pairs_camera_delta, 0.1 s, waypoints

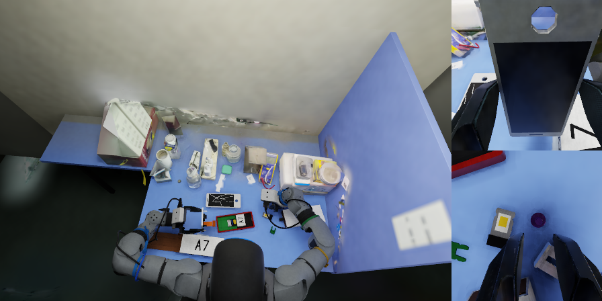R 196 238 991, -35 41 84, 17 -85 49, 24. L -93 262 848, 97 10 23, 2 89 -46, 64. Camera 1026, 2 -50 -87

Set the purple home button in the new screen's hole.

R: position x=+2 y=-3 z=-1 rotation rx=+0.4 ry=+0.4 rz=+0.4 grip=+1 | L: position x=+19 y=-10 z=-9 rotation rx=+1.1 ry=+6.6 rz=-5.5 grip=-12
